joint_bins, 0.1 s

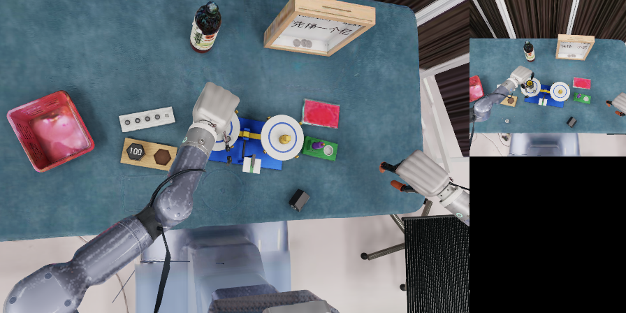R joints 55 -60 -53 -76 -88 91 16, 325 -375 151, -18 19 -97, 72 69 0, 36, tips -14 94 125, -27 130 139, -29 76 89, -43 78 74, -58 79 61. L joints -52 -78 -37 -94 1 27 84, 472 87 147, -19 -33 -93, 87 -49 0, 47, tips 8 89 127, 26 129 145, 23 80 76, 40 82 68, 57 81 60. Camera 350 246 894, 5 -25 -97, -3 -97 25

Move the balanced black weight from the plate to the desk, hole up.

128 128 128 128 128 128 128 97 128 128 128 128 128 128 128 128 128 128 128 128 128 128 128 130 124 128 132 133 124 128 130 128 128 128 128 128 128 128 128 128 128 128 128 128 128 128
